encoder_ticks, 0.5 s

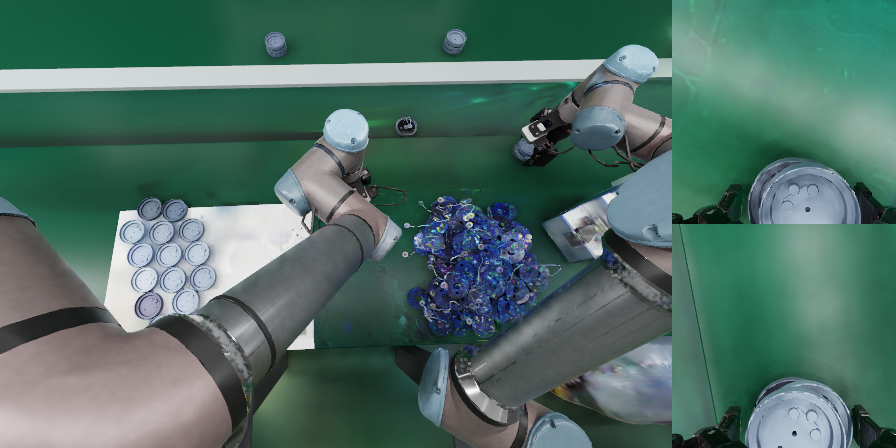R joints 59 -52 88 -126 -90 -109, 650 -540 11, 0 0 -100, -98 19 0, 87. L joints 47 -62 106 -133 -90 -66, 517 3 12, 0 -1 -100, -40 92 -1, 87. Camera 233 38 723, 28 -2 -96, -3 -100 1
2721,1454,3048,620,1019,805,87,2584,1342,3250,531,1018,1298,87

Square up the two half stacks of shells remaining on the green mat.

2722,1454,3048,619,1019,758,84,2584,1344,3250,530,1019,1299,84
